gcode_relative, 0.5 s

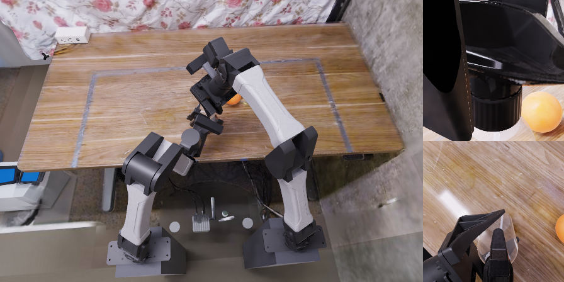R 398 -29 191, 30 31 -90, 67 -74 -3, 73. L 467 7 87, 92 -38 11, -30 -86 -42, 58. Camera -82 22 873, 47 -3 -88, -7 -100 0

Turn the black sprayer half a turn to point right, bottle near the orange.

T1 G91 G1 X7.6 Y7.1 Z-10.3 A-0.1 B-0.2 C0.1 S73.3
T2 G91 G1 X0.0 Y0.0 Z0.0 A0.0 B0.0 C0.0 S56.9
